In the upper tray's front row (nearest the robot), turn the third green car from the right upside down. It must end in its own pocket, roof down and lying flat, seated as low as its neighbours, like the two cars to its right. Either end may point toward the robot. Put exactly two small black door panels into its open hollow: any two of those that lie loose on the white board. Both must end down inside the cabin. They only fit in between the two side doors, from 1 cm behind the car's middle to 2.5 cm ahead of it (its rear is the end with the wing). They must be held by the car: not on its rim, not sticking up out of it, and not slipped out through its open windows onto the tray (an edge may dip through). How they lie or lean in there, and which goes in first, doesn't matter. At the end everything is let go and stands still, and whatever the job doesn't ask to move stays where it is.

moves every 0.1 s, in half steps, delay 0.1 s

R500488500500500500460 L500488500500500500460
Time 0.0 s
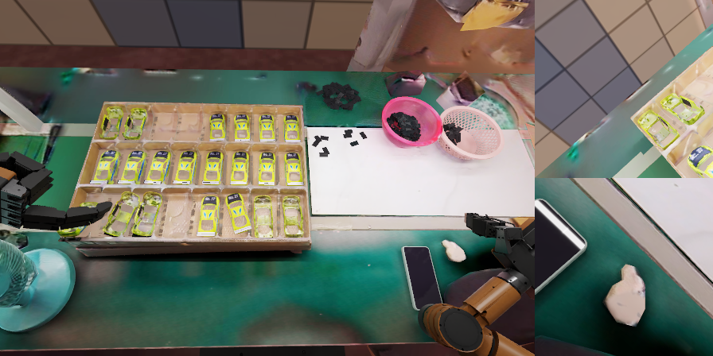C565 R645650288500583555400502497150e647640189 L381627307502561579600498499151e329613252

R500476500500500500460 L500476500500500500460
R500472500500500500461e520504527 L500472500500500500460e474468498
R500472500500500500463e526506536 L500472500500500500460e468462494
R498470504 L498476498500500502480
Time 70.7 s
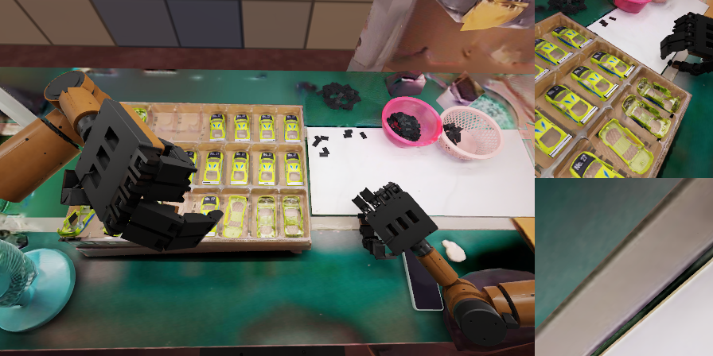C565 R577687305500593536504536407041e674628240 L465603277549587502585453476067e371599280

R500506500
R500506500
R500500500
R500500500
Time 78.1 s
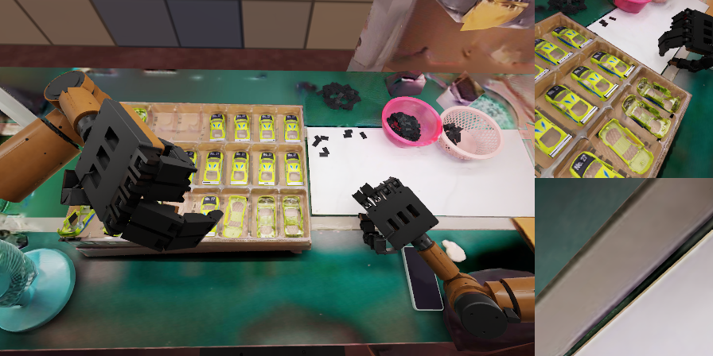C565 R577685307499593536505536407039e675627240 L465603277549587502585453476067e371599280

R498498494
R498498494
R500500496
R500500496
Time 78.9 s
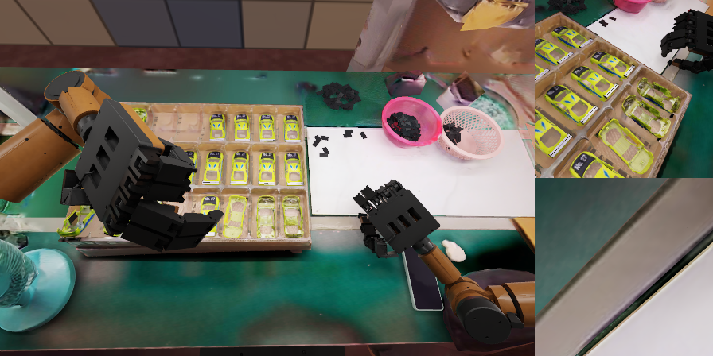C565 R577685305499593536505536407039e676628238 L465603277549587502585453476067e371599280

R500502496
R500502496
R500502496
R500502496
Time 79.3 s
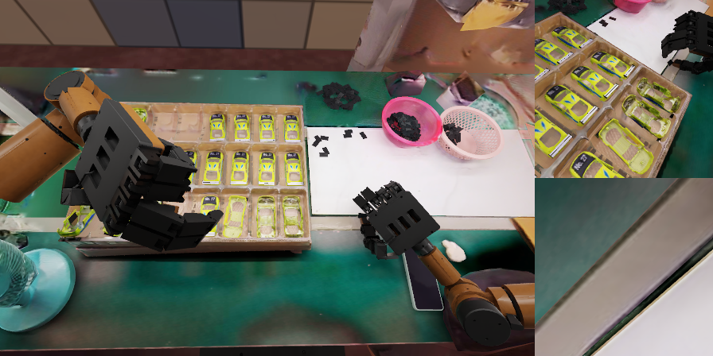C565 R577686304499593536505536407039e676628237 L465603277549587502585453476067e371599280

hold
hold
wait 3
R500504500
R500508500
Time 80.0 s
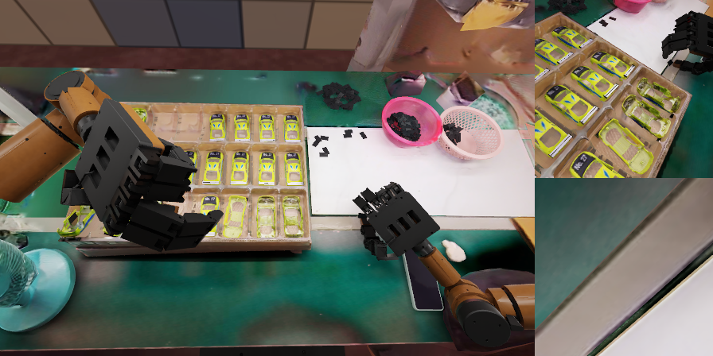C565 R577686304499593536505536407039e676628237 L465603277549587502585453476067e371599280

R498506500
R498504500
R500504502
R502502504
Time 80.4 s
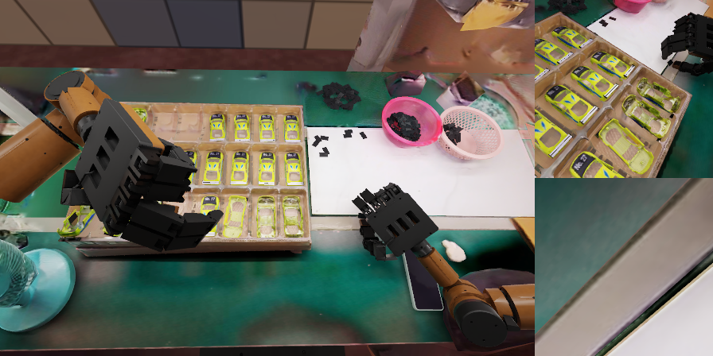C565 R577687304499593536505536407039e675629237 L465603277549587502585453476067e371599280

R500500506
R500500506
R500500506
R500500504
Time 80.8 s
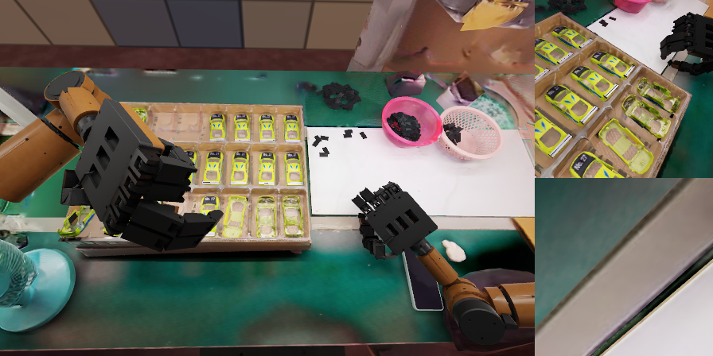C565 R577687305499593536505536407039e675629237 L465603277549587502585453476067e371599280

R502498504
R502500504
R500500506
R500500506
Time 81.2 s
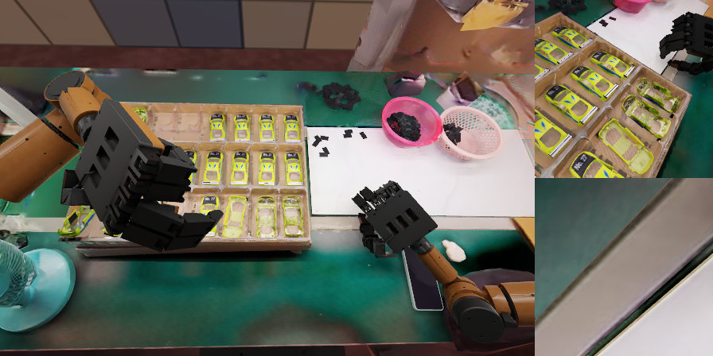C565 R577687306499593536505536407039e675628238 L465603277549587502585453476067e371599280

R500500506
hold
R500498502
R500498504
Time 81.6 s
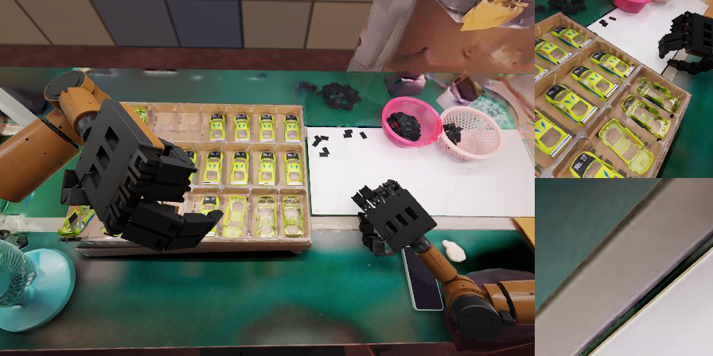C565 R577687307499593536505536407039e675628238 L465603277549587502585453476067e371599280

hold
R502500502
R502500502
hold
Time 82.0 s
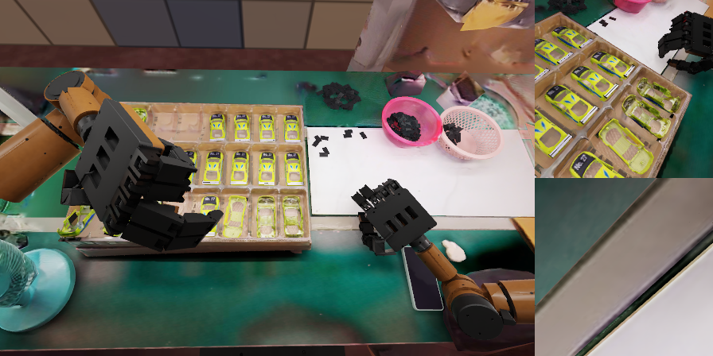C565 R577687307499593536505536407039e675628239 L465603277549587502585453476067e371599280

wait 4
R500500502
hold
R500500502
R500500504
hold
hold
hold
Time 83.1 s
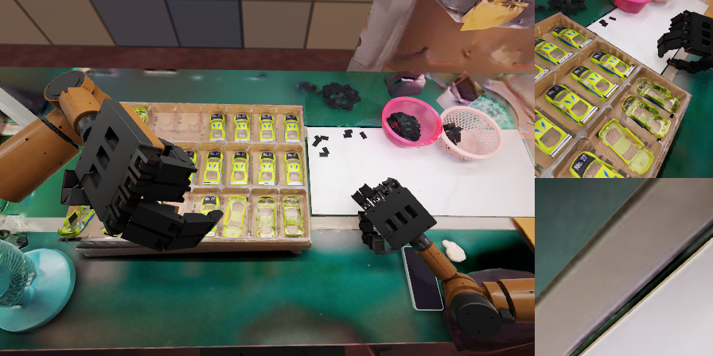C565 R577687308499593536505536407039e675628239 L465603277549587502585453476067e371599280

hold
hold
hold
R500502500
hold
R500502498
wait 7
R500502498498500500492
R500504498496500500492
hold
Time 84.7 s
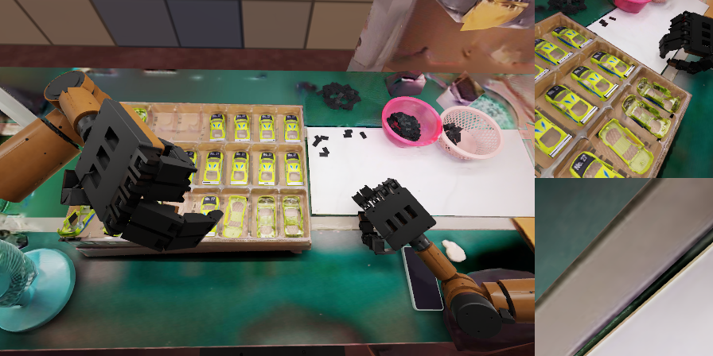C565 R577688308499594535505535407030e675628239 L465603277549587502585453476067e371599280

R500504500496500500494
R500506500494500500493
hold
R500502498498500500495
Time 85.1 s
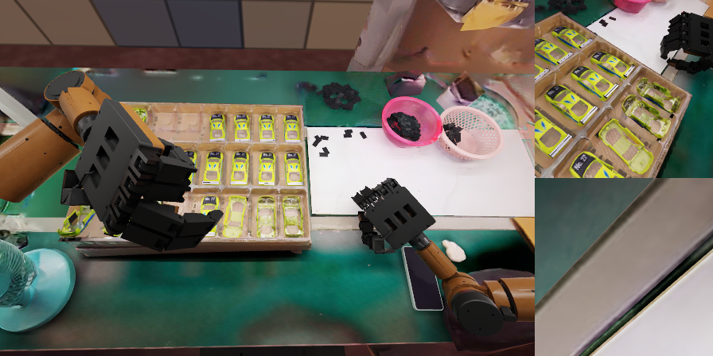C565 R577689307499595532505532406023e675628239 L465603277549587502585453476067e371599280

R500504496498500500495
hold
hold
hold
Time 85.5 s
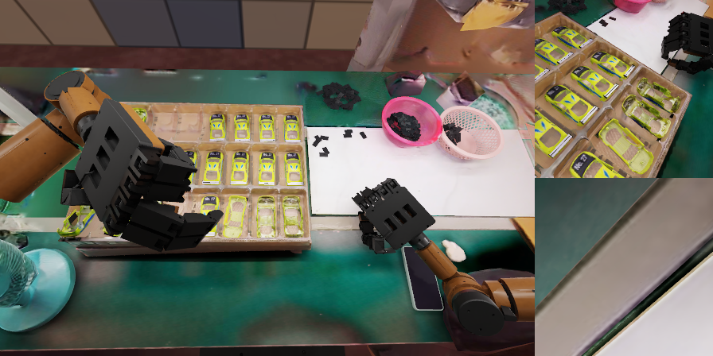C565 R577689307499595532505532405018e675628239 L465603277549587502585453476067e371599280

hold
R500500498500500500495
R500500496500500500495
R498502496
R498502496
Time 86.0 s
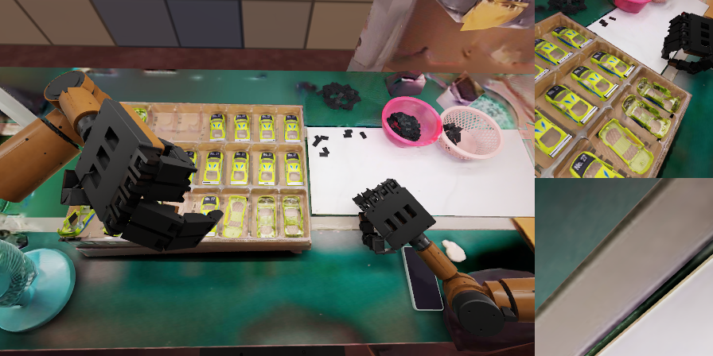C565 R577689307499595532505532405013e675628239 L465603277549587502585453476067e371599280

R500500496500500500495
R500500498500500500495
hold
R500500498
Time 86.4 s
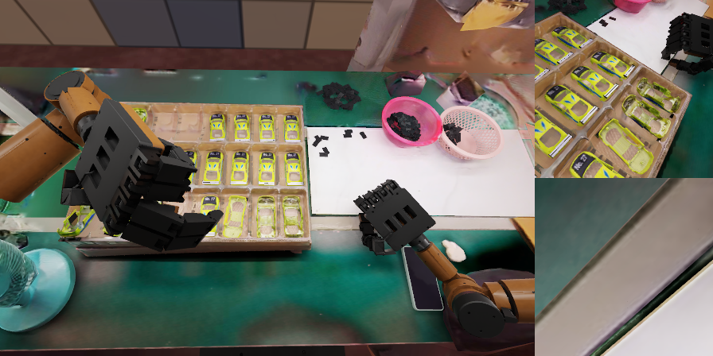C565 R577689306500595532505532405004e675628239 L465603277549587502585453476067e371599280

hold
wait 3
R500496500
R500494500
R500486500
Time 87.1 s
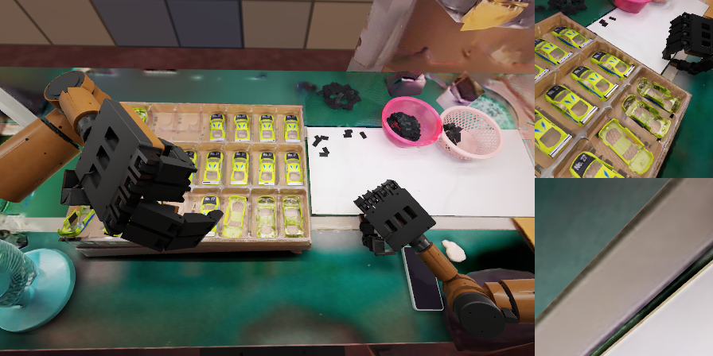C565 R577689306499595532505532405004e675628239 L465603277549587502585453476067e371599280

R500478500
R492448507
R483420515
R475414520496498500500
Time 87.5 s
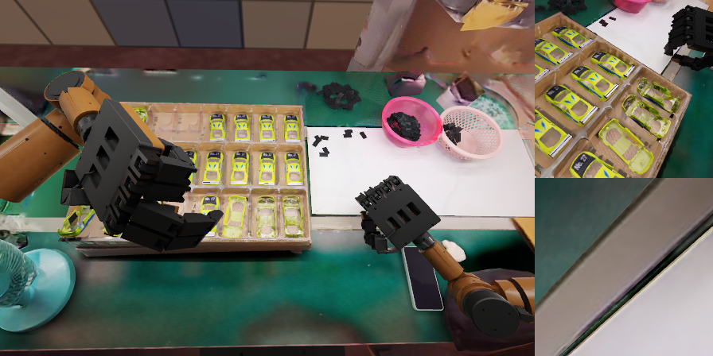C565 R576680307500595532505532405004e678626240 L465603277549587502585453476067e371599280

R468416524494494498500
R460418528490488495500
R454422531486486493500e495474556
R450422535487484491500e484464571
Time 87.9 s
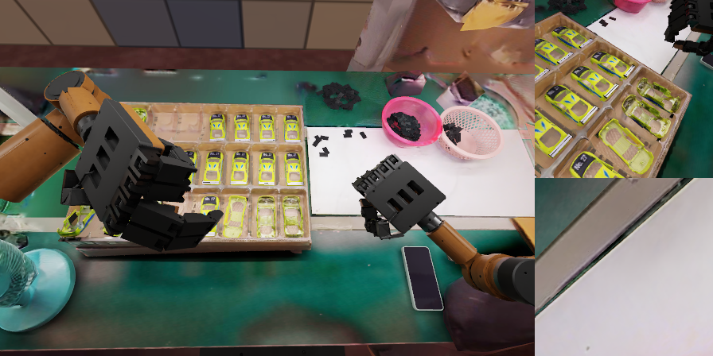C565 R569664312503597525513525404004e679619249 L465603277549587502585453476067e371599280

R446422533484484493500
R446420535485484491500
R447422539486482493500
R470452524494492496500
